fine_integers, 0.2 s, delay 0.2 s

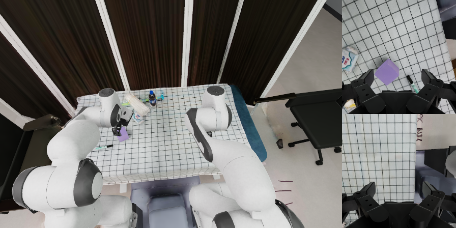R 329 -259 301, -2 1 -100, -100 3 2, 85. L 450 208 223, 0 1 -100, -92 38 0, 85. Camera -135 -48 1167, 57 -4 -82, -10 -99 -2
32857,-25885,30099,21867,-22446,-327,8496,44958,20751,22345,-17465,26086,96,8497

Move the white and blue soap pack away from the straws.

32857,-25885,30099,21867,-22446,-327,8496,50449,18762,19324,-15300,27441,116,8497
